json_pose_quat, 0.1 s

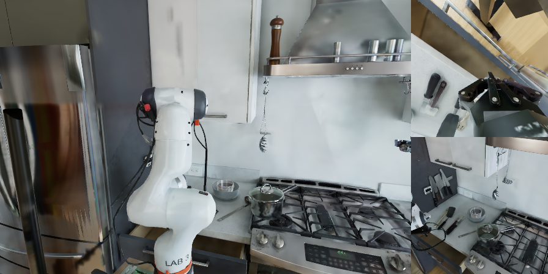R 338 229 27, 10 0 -99, -66 75 -6, 0. Camera -510 -303 713, 91 35 -23, 36 -93 0
{"arm": {"position": [0.338, 0.229, 0.027], "rotation": [0.048, -0.357, 0.933, -0.016], "gripper": 0.000}}

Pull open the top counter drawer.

{"arm": {"position": [0.338, 0.230, 0.000], "rotation": [0.047, -0.357, 0.933, -0.015]}}
